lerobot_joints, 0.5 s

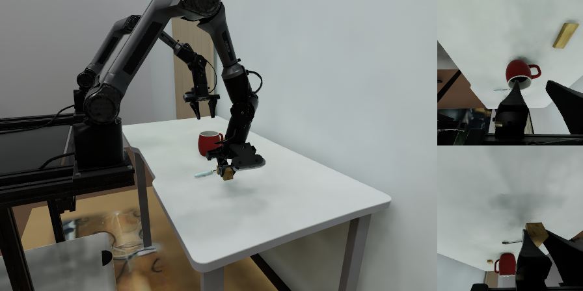R joints -3 127 -57 44 34 49, 319 -233 57, 0 37 -93, -100 6 3, 29. L joints -12 126 -86 -25 48 -86, 408 123 144, 2 -33 -94, 100 -3 3, 54. Camera -33 -897 389, 42 85 -32, 90 -44 0
{"right_j1.pos": -3.4, "right_j2.pos": 127.0, "right_j3.pos": -56.7, "right_j4.pos": 43.7, "right_j5.pos": 33.9, "right_j6.pos": 49.0, "right_grip.pos": 29, "left_j1.pos": -12.3, "left_j2.pos": 126.3, "left_j3.pos": -85.9, "left_j4.pos": -24.8, "left_j5.pos": 47.8, "left_j6.pos": -85.5, "left_grip.pos": 54}

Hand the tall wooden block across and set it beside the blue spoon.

{"right_j1.pos": -4.3, "right_j2.pos": 133.0, "right_j3.pos": -57.9, "right_j4.pos": 48.7, "right_j5.pos": 30.4, "right_j6.pos": 40.8, "right_grip.pos": 14, "left_j1.pos": -4.6, "left_j2.pos": 140.6, "left_j3.pos": -103.9, "left_j4.pos": -24.3, "left_j5.pos": 52.3, "left_j6.pos": -83.7, "left_grip.pos": 55}
